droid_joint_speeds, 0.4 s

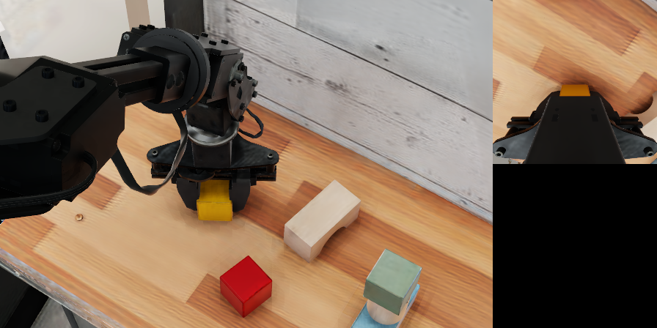R joints 10 22 23 2 46 -22, 311 49 22, 0 0 -100, 49 -87 0, 28. Camera 16 -159 609, 47 28 -83, 52 -86 0

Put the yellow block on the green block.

[-0.03, -0.13, -0.03, -0.02, 0.15, 0.05, 1.00]
